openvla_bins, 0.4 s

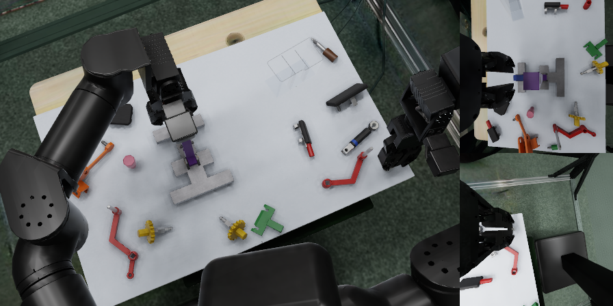R 376 22 1027, 5 51 86, -97 22 -7, 6. L -124 -86 1008, -1 28 96, -93 36 -12, 30. Camera 1046, 1 -28 -96

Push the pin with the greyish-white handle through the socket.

122 109 83 136 113 136 0 146 119 103 127 159 96 120
